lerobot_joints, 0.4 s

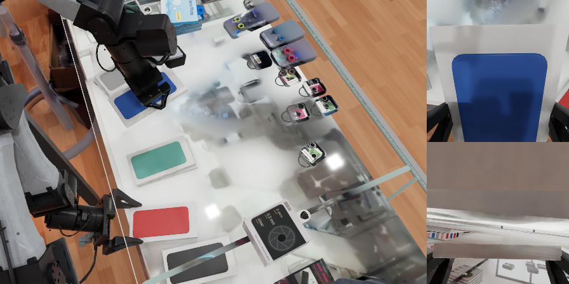R joints 77 143 31 5 56 -78, 167 -139 21, 77 -34 -54, 33 94 -12, 90. L joints -32 106 73 -48 -5 -38, 320 66 208, 18 -2 -98, 12 -99 4, 90. Camera 227 -425 874, 21 41 -89, 89 -46 0
{"right_j1.pos": 77.4, "right_j2.pos": 143.4, "right_j3.pos": 31.2, "right_j4.pos": 4.9, "right_j5.pos": 55.9, "right_j6.pos": -77.5, "right_grip.pos": 92, "left_j1.pos": -32.1, "left_j2.pos": 105.5, "left_j3.pos": 72.8, "left_j4.pos": -47.9, "left_j5.pos": -4.6, "left_j6.pos": -38.5, "left_grip.pos": 91}

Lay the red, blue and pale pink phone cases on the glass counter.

{"right_j1.pos": 94.3, "right_j2.pos": 138.2, "right_j3.pos": 38.4, "right_j4.pos": -18.9, "right_j5.pos": 53.1, "right_j6.pos": -57.9, "right_grip.pos": 76, "left_j1.pos": -29.2, "left_j2.pos": 119.0, "left_j3.pos": 92.0, "left_j4.pos": -53.8, "left_j5.pos": -3.8, "left_j6.pos": -30.2, "left_grip.pos": 76}
